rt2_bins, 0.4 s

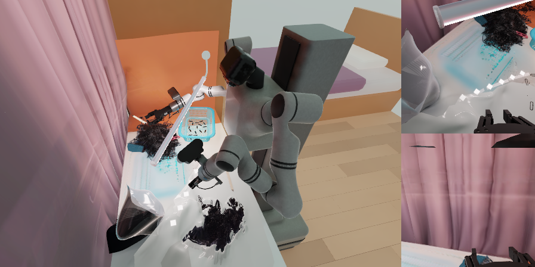R 429 -322 137, 93 25 -27, 26 -97 -1, 62. L 258 157 171, 22 -42 -88, -80 -59 9, 26. Camera 330 615 840, -15 -73 -67, -98 20 0

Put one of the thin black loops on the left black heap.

0 128 128 128 128 128 128 0 102 106 112 133 141 107 154
